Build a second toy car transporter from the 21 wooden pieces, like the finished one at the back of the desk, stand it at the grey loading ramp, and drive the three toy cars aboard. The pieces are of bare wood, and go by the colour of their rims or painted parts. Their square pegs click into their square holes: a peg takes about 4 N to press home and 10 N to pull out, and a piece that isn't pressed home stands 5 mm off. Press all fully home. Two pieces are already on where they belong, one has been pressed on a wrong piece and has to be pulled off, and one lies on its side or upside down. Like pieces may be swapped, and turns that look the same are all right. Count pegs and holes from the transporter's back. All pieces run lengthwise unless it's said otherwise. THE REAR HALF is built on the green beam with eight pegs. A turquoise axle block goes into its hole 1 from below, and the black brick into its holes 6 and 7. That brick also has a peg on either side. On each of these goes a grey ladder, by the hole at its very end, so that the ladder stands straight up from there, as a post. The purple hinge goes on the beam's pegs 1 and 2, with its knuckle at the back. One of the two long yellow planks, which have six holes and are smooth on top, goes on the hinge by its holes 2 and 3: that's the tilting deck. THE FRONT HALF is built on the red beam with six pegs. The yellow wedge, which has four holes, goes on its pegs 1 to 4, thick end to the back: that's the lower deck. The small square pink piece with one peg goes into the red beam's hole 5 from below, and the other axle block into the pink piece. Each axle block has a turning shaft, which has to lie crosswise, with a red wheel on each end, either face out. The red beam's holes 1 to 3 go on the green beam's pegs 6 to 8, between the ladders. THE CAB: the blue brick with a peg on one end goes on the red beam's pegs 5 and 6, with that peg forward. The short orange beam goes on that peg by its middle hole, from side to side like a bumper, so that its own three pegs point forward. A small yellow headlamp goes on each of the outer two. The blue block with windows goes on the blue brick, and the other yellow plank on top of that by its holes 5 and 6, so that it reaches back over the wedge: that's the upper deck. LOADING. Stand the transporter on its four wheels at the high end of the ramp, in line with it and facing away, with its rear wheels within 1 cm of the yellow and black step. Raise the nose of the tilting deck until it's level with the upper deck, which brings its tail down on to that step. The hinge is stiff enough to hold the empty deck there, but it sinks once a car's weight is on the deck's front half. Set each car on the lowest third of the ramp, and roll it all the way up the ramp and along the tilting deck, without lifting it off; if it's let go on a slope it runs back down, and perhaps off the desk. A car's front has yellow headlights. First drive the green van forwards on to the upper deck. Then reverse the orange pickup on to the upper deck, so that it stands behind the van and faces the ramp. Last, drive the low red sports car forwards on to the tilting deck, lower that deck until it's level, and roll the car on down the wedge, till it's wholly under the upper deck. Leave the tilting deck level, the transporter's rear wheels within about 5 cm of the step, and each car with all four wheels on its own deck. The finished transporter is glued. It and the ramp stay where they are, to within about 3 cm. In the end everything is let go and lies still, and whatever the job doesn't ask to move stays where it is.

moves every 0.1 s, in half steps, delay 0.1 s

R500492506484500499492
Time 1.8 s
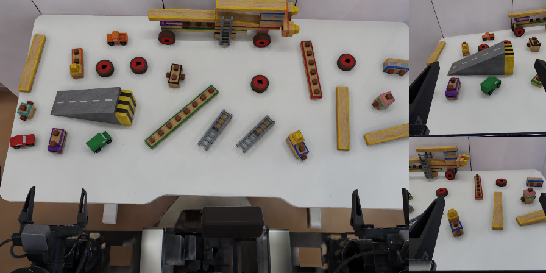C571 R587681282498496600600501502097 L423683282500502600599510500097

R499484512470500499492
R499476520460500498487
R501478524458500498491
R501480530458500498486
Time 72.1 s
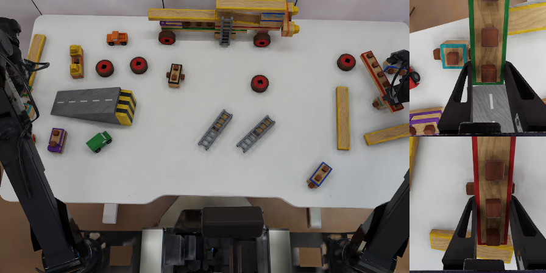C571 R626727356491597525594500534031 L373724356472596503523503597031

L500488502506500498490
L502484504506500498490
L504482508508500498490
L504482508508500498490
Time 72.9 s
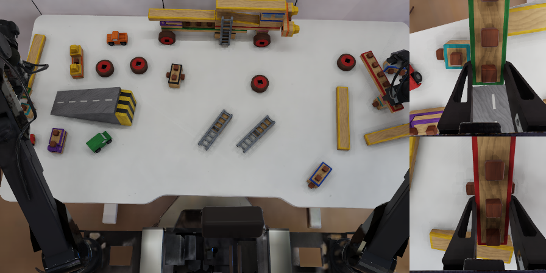C571 R626727356491597525594500534031 L372724355473596505523502597031

hold
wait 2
L495504480
L492508464500502496490
L492504462
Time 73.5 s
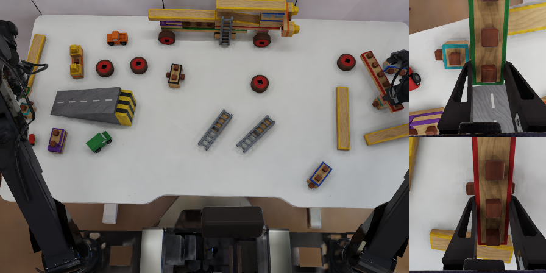C571 R626727356491597525594500534031 L372724354473596507524500597031

L489504469
L493506474498502498490
L495506472
L495504482
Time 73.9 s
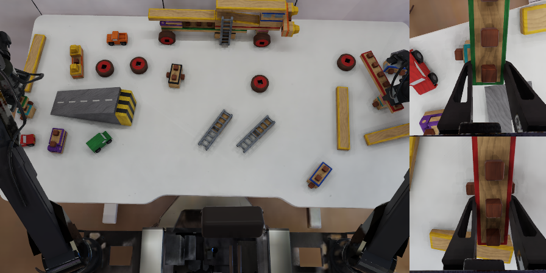C571 R626727356491597525594500534031 L371725348475597506525501597031

L498504492
L500506498
L500508498
L500510500
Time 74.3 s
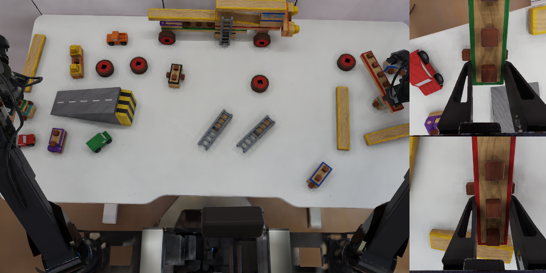C571 R626727356491597525594500534031 L370725347475597506525501597031

L500512500
L502516498
L502518498
L502518498
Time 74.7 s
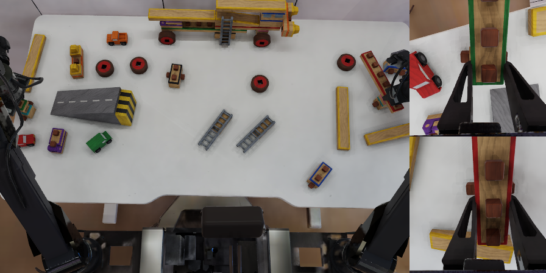C571 R626727356491597525594500534031 L370727347475597506525500597031

L500514498
L502512498
L502512498
L500510498
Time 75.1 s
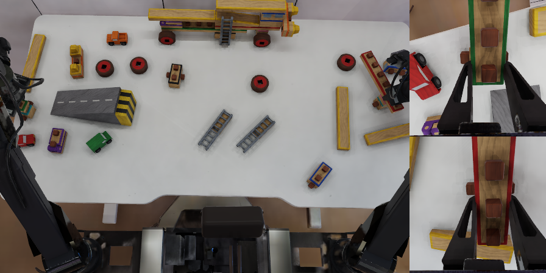C571 R626727356491597525594500534031 L370727347475597507525500597031

L500510498
L502512498
L502510498
L502510498
L502506498
hold
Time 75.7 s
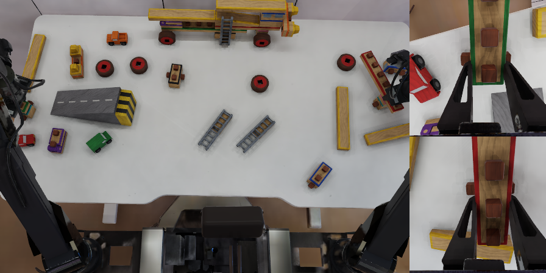C571 R626727356491597525594500534031 L370729347475597506525501597031

hold
L502506496498500498490
L504514494
L504514496
L504518492496500498490
L504520492494500496490
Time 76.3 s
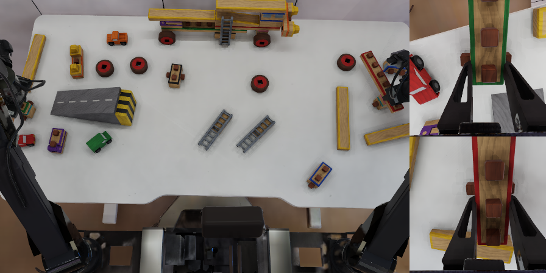C571 R626727356491597525594500534031 L370730347475597506525500597031

L504518492494500496490
L504518492494500498490
L504518492
L504518492
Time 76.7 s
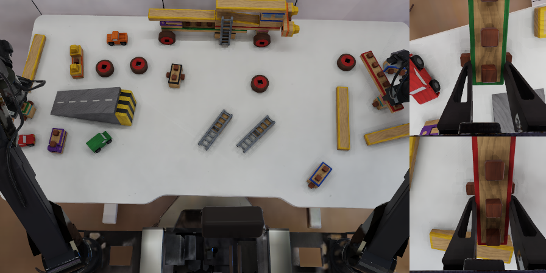C571 R626727356491597525594500534031 L370730347475597506525500597031

L504518492
L502512494496500498490
L500506498498500500490
L498504500
L498500502500500500490
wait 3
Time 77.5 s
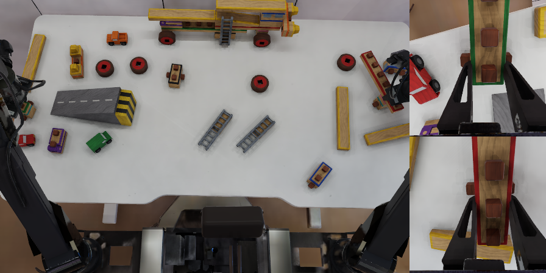C571 R626727356491597525594500534031 L370730347476597506525501597031

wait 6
R492474498
R484448495498500500490
R460446488492500500490
R440448491492500498490
R427462487490498500490
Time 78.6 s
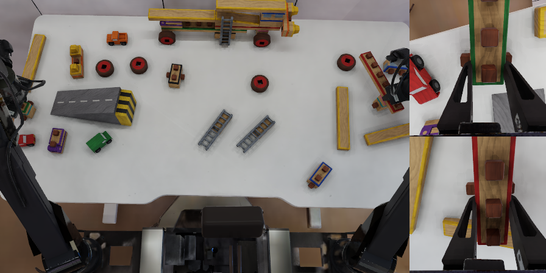C571 R622722353491598519595503532031 L370730347476597506525501597031

R425474483488496499490
R425478481488498497490
R425482481488498497490
R423488479488496495490
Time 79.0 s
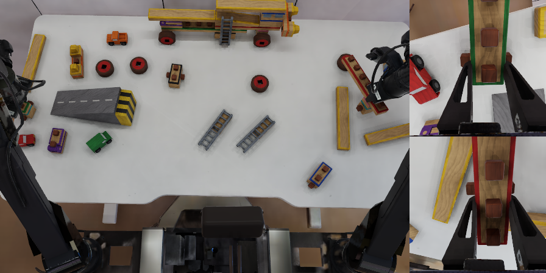C571 R608718349492599509595505532031 L370730347476597506525501597031

R423492477486496493490
R423494477486496495490
R423500479488496493490
R427506479490496492490
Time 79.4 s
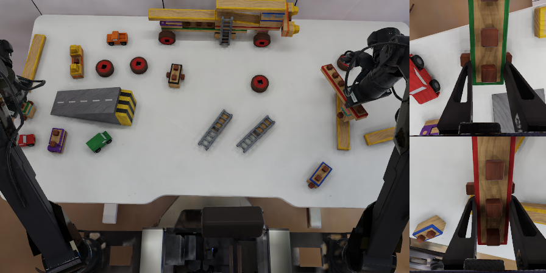C571 R594718345495600499595505531031 L370730347476597506525501597031

R429508479490496494490
R455504486492496496490
R468510491496496496490
R474518493496500496490
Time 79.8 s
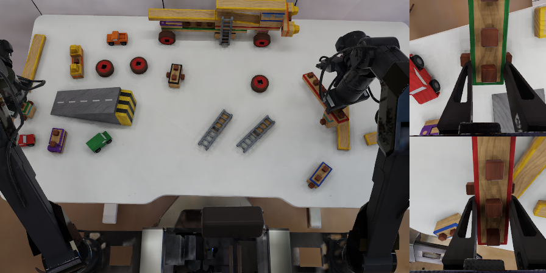C571 R583720341500600493594503533031 L370730347476597506525501597031

R470518491
R474516493496498498490
R482510495
R490510498
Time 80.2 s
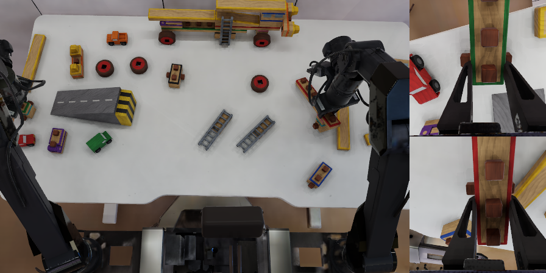C571 R579724340501599490595502533031 L370730347476597506525501597031

R496510500
R498512500
R498512500
R498514500
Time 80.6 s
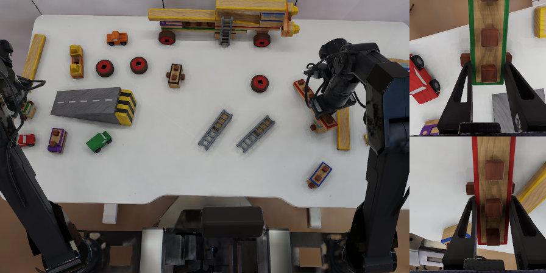C571 R578726340501599490594502533031 L370730347476597506525501597031

R498510500
R498508500
R498508500
R498508500
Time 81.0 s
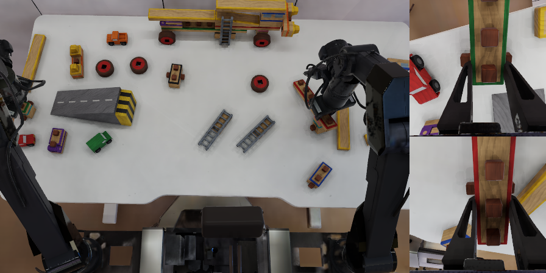C571 R578727340502600490594502533031 L370730347476597506525501597031

R498508500
R498508500
R498508500
R498508500
R498508500
R498508500
R498508500
R498508500
R498508500
R498508500
R498508500500500498517
R498508500500500498517
R498508500498498500515
R500496498
R500492500
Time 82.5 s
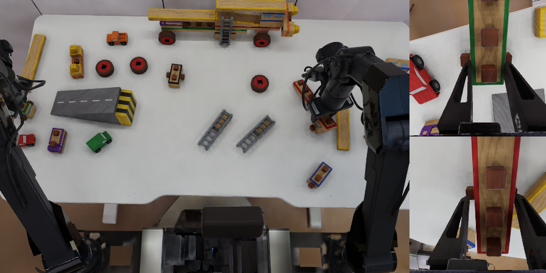C571 R578729339502599489594501533047 L370730347476597506525501597031

R500492502
R500492502
R500472502 L504470502502502502490
R500452500 L506440504504502502490
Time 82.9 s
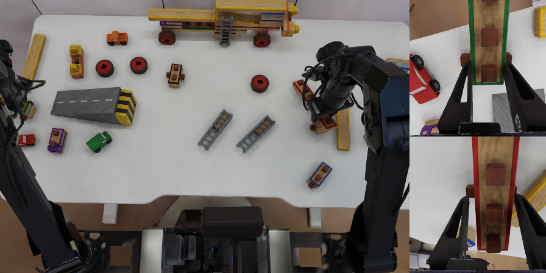C571 R578728339502599489594501533047 L370730347476597505525501597031

R500452504 L520420511510506502490
R500462504 L529404527520508507490
R500474502 L537400530524510509490
R500486502 L525428519516508507490
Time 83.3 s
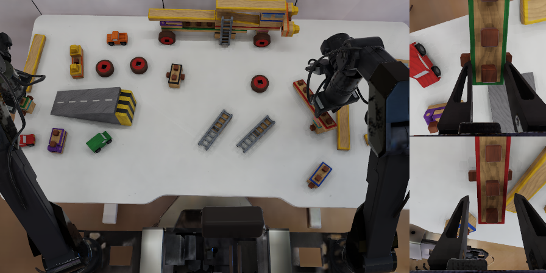C571 R577720339502599490594501533047 L374721348475596509528498596031

R502490502 L531434515516508505490
R502490500 L541432516516510505490
R500488500 L553420518518512505490
R500492500 L535434516516508505490
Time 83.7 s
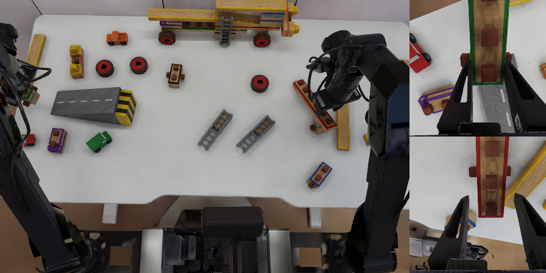C571 R577718339502599489594501533047 L381712351474595517534492594031

R500494500 L540440510516510503490
R502494500 L552438508516512503490
R502492500 L564428511518514503490
R500494502 L544440510514510503490
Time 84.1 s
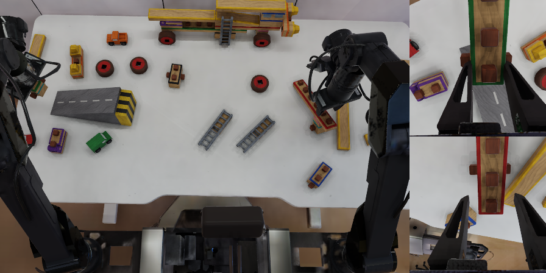C571 R577716339502599489594501533047 L389705353475593525540487591031

L544446506514512501490
L556446503514514501490
R502498498 L570436501516516501490
R502500500 L548446502514512501490
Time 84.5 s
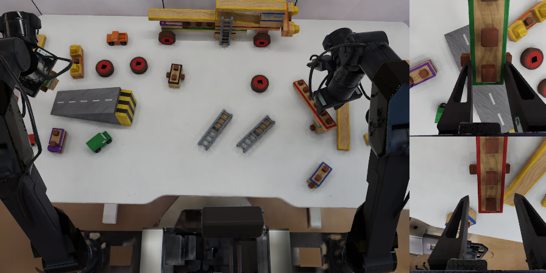C571 R577716340502599490594501533047 L399699354477592532547482586031

R500500500 L548454498512512501490
L558456495512514501490
L576450493512518499490
L550456496512512499490
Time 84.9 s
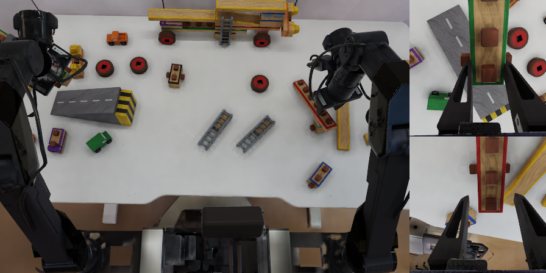C571 R577716339502599490594501533047 L409694354481591537555478581031

L548462492510512498490
L561466489508514498490
L579464486508520498490
L553468488508514498490
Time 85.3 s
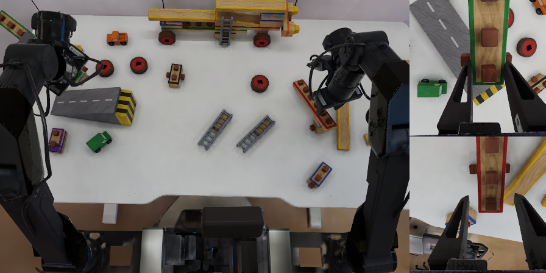C571 R577716339502599490594501533047 L420691353486590541562476575031

L551474484508512498490
L559480481506514498490
L577482477504520496490
L551478486506514496490
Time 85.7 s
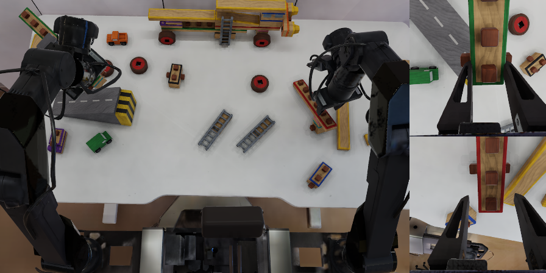C571 R577716339502599490594501533047 L432691350491590542568475569031

L549486484504514498490
L557492479502516498490
L573498471500520498490
L547490482502512498490
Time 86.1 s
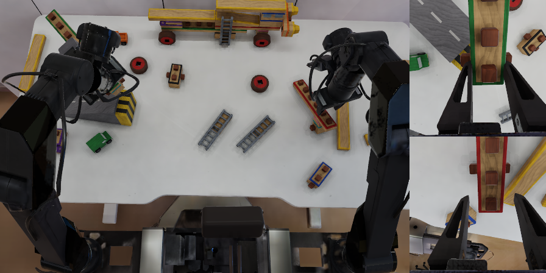C571 R577716339502599490594501533047 L442693347496591541575476562031

L543496480500512498490
L551506476498514500490
L566516467494520500490
L543506478498514498490
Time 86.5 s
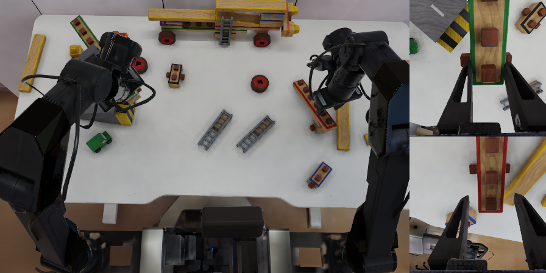C571 R577716339502599490594501533047 L452697342500593537580478556031

L537508478496512500490
L543514474494512502490
L556526464492516502490
L537514476496512502490
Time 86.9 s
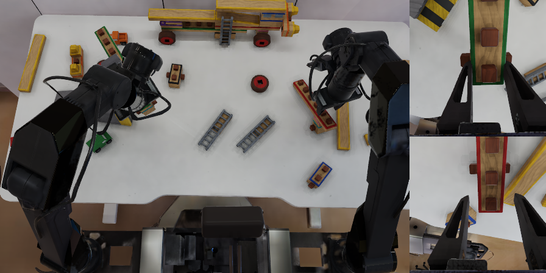C571 R577716339502599490594501533047 L461702337502595531585482549031

L531514475496512502490
L537522470494512504490
L546532462490516504490
L531520473494510502490
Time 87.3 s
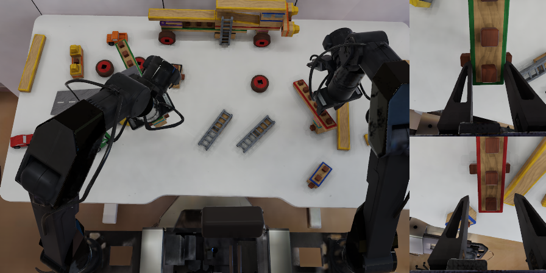C571 R577716339502599490594501533047 L468709332501597524589488543031

L523522475494508504490
L525528471492510506490
L532538465490514508490
L521524475494508504490
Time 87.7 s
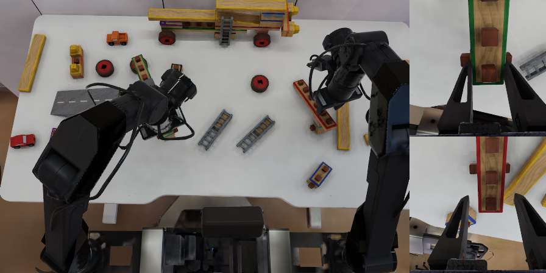C571 R577716339502599490594501533047 L473717326498599516593495538031

L515520483496506502490
L511518488498504502490
L511520488498504502490
L509516488498504502490
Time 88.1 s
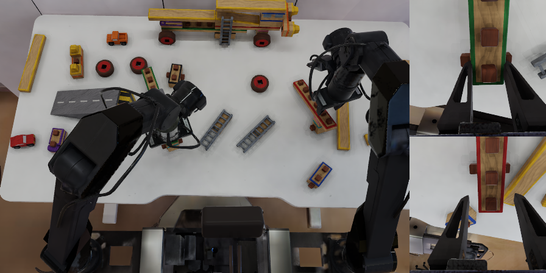C571 R577716339502599490594501533047 L475725322495599511594500534031

L506506494
L506502498502502498490
L504500500
L504500502
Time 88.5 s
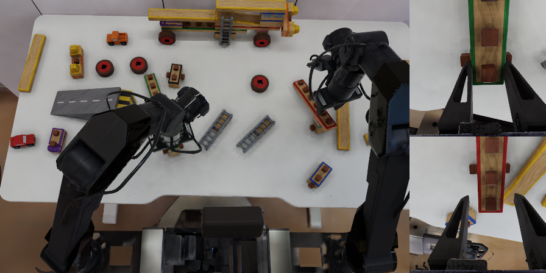C571 R577716339502599490594501533047 L476729321494599509594503533031

L504500502
L504504502
L504506502
L504506502
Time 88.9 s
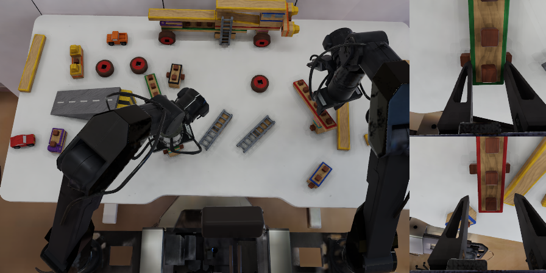C571 R577716339502599490594501533047 L476730321494599510594502533031

L504506502
L504506502
L504506502
L504506502
L504506502
L504506502
L504506502
L504506502
L504506502
L504506502
L504506502
L504506502
L504506502500500500517
L504506502500500500517
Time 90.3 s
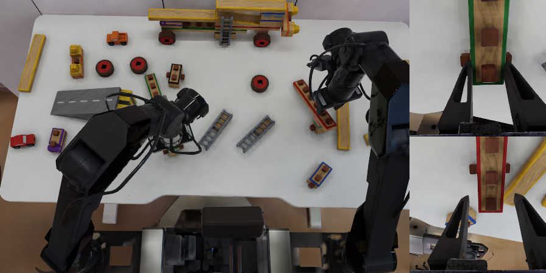C571 R577716339502599490594501533047 L476730321495599510594502533032

L504504502500500500515
L504488502
L504484502
L502490502
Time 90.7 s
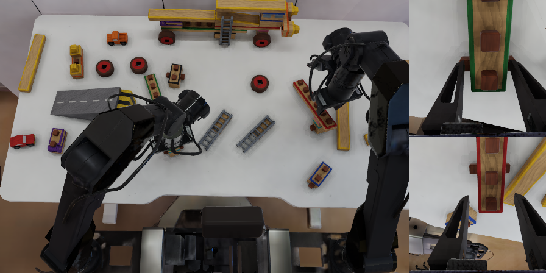C571 R577716339502599490594501533047 L476732321494599509594503533047

L502494502
L500468500
L500440500
L492430536508500498500
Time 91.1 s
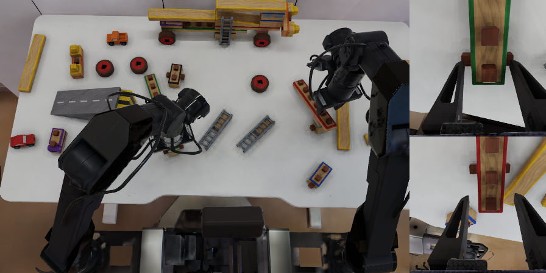C571 R577716339502599490594501533047 L475728320493599509594503533047

L483434567514500499500
L472460583516498501506
L468482581516498503506
L471498573512498503500
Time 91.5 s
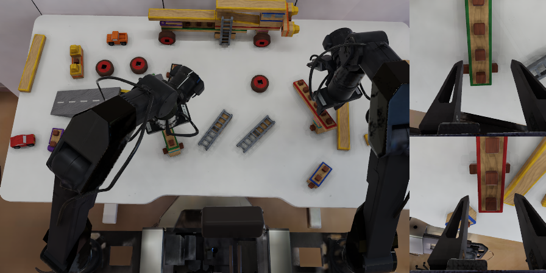C571 R577716339502599490594501533047 L473717332495598518595500532051

L471502573512498505500
L471500577514498505500
L471500575512496505500
L473500569510496504500
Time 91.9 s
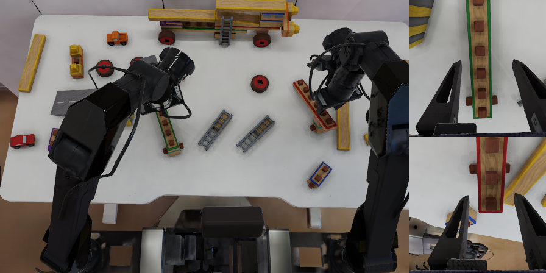C571 R577716339502599490594501533047 L468716345492596526595499531053

L475500559510498504500
L478502545508498504500
L482502537506498504500
L487502531
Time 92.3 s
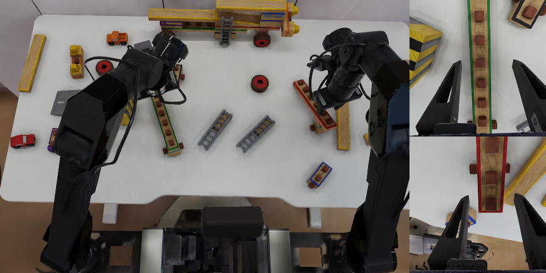C571 R577716339502599490594501533047 L465716355490594532595500532053

L487508525502498502500
L487512517
L489514516502498502500
L491514516
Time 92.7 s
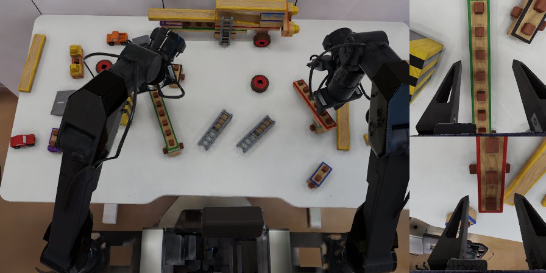C571 R577716339502599490594501533047 L463716359489594534594500533053

L491514516502500502500
L489514514502498504500
L492510510
L494506506
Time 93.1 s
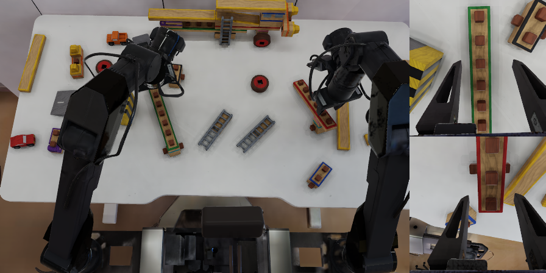C571 R577716339502599490594501533047 L463718361487593535594500533053

L494504504
L494502504
L494504504
L494504502
L496502502
hold
